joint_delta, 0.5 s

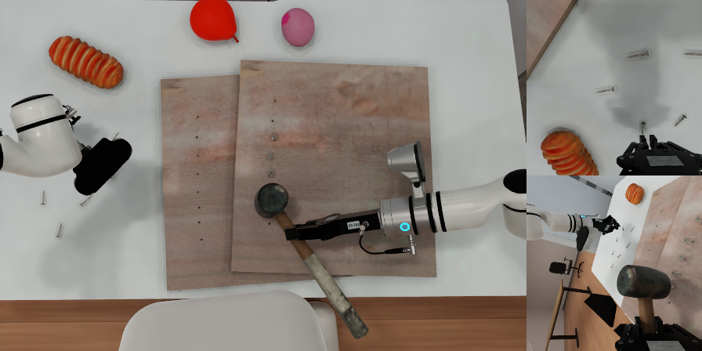R joints 24 89 41 48 -37 70 -58, 226 -88 106, -9 89 -44, 30 -40 -87, 24. L joints -59 -86 172 64 121 52 -117, 420 324 33, 29 31 -90, -73 69 0, 10. Camera 144 -11 881, 22 -3 -98, -2 -100 3

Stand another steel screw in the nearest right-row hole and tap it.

R479457499554499503509476 L509470501450498486514499
